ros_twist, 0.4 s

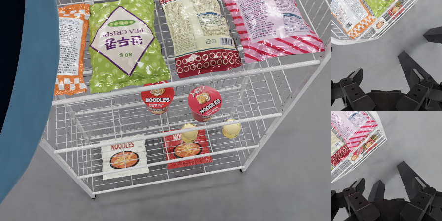R 336 -245 306, 3 0 -100, -63 -77 -2, 85. L 336 257 305, 3 1 -100, -67 -74 -3, 85. Camera 129 101 594, 44 -8 -89, -17 -99 0

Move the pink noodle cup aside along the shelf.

right_twist: {linear: {x: 0.055, y: 0.073, z: -0.268}, angular: {x: -0.17, y: -0.38, z: 0.56}}
right_gripper: {position: 0.085}
left_twist: {linear: {x: 0.021, y: 0.036, z: -0.199}, angular: {x: -0.10, y: -0.34, z: -0.49}}
left_gripper: {position: 0.069}
